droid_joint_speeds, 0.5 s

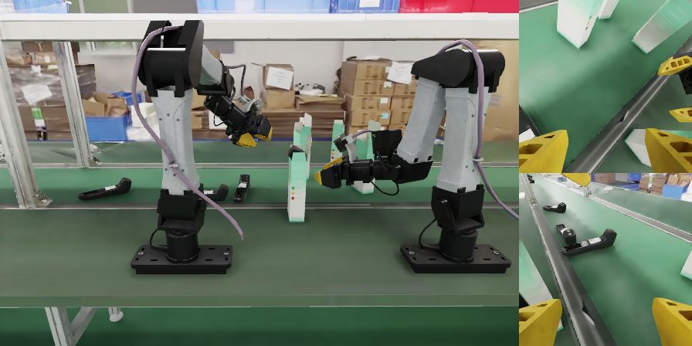R joints 22 97 16 64 -37 -10, 287 -57 102, 49 84 -22, 86 -51 -1, 71. L joints -9 88 66 -37 39 12, 344 121 178, 30 -67 -68, -60 -68 41, 58. Camera -581 126 420, 94 0 -35, 0 -100 0

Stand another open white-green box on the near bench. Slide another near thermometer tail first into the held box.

[0.20, 0.28, 0.27, 0.12, 0.78, 0.18, 0.25, -0.05, 0.57, 0.69, -0.57, -0.54, -0.18, 0.38]
